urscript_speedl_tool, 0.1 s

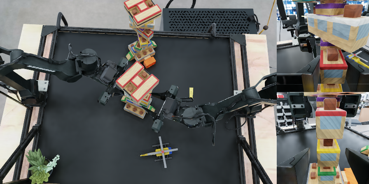R 35 812 201, -89 14 44, 44 1 90, 57. L -28 766 230, 89 14 -43, -44 0 -90, 31. Camera 959, 0 96 28, 100 0 0

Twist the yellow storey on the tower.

speedl(in_tool([0.000, -0.009, 0.013, 0.00, 0.00, 0.00]), a=5) # right
rq_move(71) # right
speedl(in_tool([0.000, 0.000, 0.000, 0.00, 0.00, 0.00]), a=5) # left
rq_move(255) # left
